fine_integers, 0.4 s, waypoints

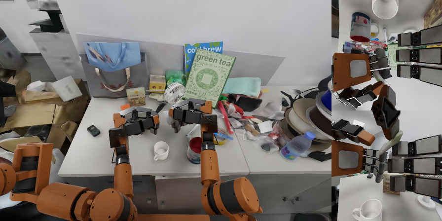R 479 -20 240, 4 100 -2, -59 4 81, 11, tips -134 -61 123, -116 -78 115, -87 -99 113, -67 -126 102. L 457 34 222, 14 -99 6, 64 4 -76, 35, tips -134 61 127, -131 104 125, -106 129 125, -82 154 114. Base. Head 0 46. Camera 85 1 656, 69 0 -72, 1 -100 1
47896,-1951,23993,-5685,18802,18159,1110,-13445,-6075,12308,-11563,-7765,11468,-8679,-9903,11329,-6747,-12570,10212,45703,3402,22203,5022,17497,-17720,3540,-13413,6128,12713,-13096,10352,12528,-10633,12933,12466,-8214,15360,11363,0,0,0,0,8034

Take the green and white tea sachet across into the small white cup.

47893,-1950,23983,-5687,18798,18162,1004,-13406,-6084,12313,-11584,-7781,11468,-8707,-9930,11343,-6769,-12592,10219,47383,1349,23971,5021,17475,-17720,3450,-13385,6112,12736,-13164,10417,12538,-10682,12982,12472,-8189,15333,11360,2,-4,-2,3,8020
